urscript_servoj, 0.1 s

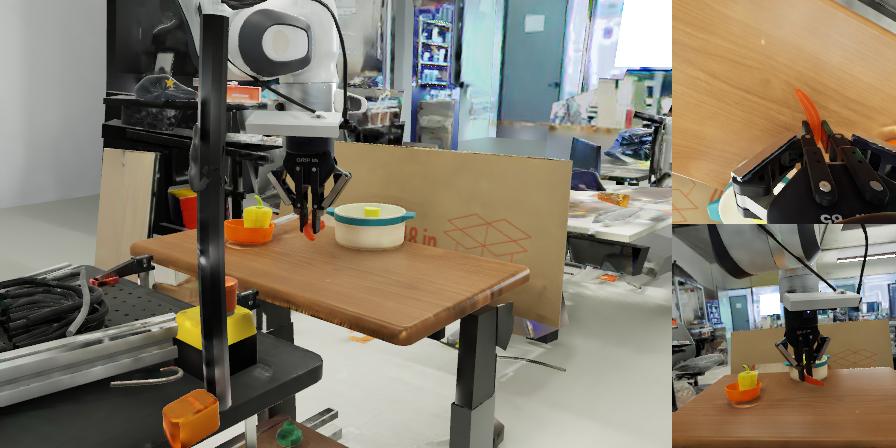R joints -5 19 -2 -132 -1 151 -34, 524 -60 55, 0 0 -100, -47 88 0, 14. Camera -116 -754 273, 69 69 -23, 71 -71 0
servoj([-0.0894, 0.3391, -0.0282, -2.2973, -0.0183, 2.6324, -0.5910])
rq_move(216)

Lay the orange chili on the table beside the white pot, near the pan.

servoj([-0.0823, 0.3866, -0.0257, -2.2946, -0.0181, 2.6781, -0.5747])
rq_move(254)
